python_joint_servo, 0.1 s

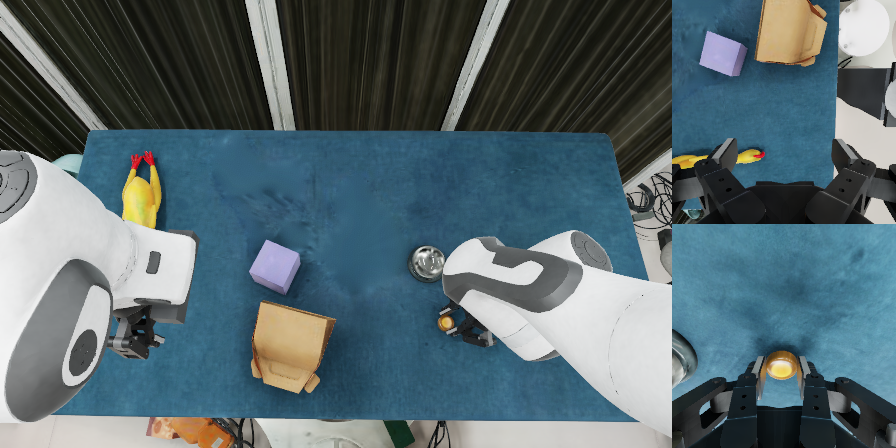R joints -1 12 3 -150 41 150 -8, 385 -197 29, -10 34 -94, -96 -29 0, 28. L joints -1 -40 0 -153 0 113 45, 335 246 310, 0 1 -100, -100 2 0, 85. Camera 215 13 890, 38 2 -92, 4 -100 0
right.servo_j([-0.015, 0.205, 0.056, -2.627, 0.718, 2.623, -0.135])
right.gripper.move(0.028)
left.servo_j([-0.014, -0.694, -0.001, -2.662, 0.004, 1.970, 0.785])
left.gripper.move(0.085)

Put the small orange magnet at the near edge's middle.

right.servo_j([0.018, 0.038, 0.070, -2.705, 0.666, 2.569, -0.013])
right.gripper.move(0.000)
